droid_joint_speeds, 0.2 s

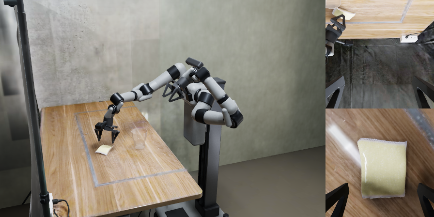R joints -58 -3 -39 -63 11 77 -37, 624 41 59, 22 25 -94, 76 -66 0, 88. L joints 52 94 134 -119 33 -67 -100, 320 250 351, 77 0 -64, 1 100 2, 90. Torso joints 599. Base. Camera 887 1673 849, -33 -88 -34, -94 35 0

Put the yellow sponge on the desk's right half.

[0.08, -0.15, 0.09, 0.24, -0.13, -0.16, 0.10, 0.00, 0.00, 0.00, 0.00, 0.00, 0.00, 0.00, 0.00, 0.01, 0.000, 0.000, 0.000, 0.00]
